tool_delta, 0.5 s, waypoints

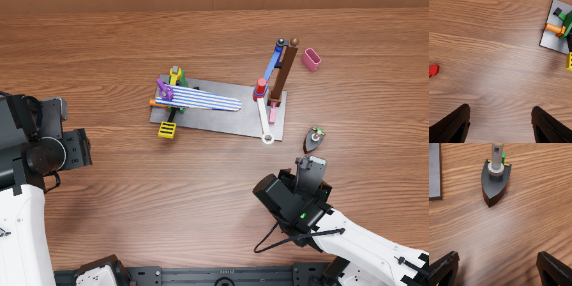R 221 861 208, 33 67 66, 93 -10 -36, 71. L -279 685 229, 1 89 45, 99 -8 14, 54. Camera 912, 0 95 33, 100 0 0

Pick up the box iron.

R524496524491523522501 L511486497507501505501
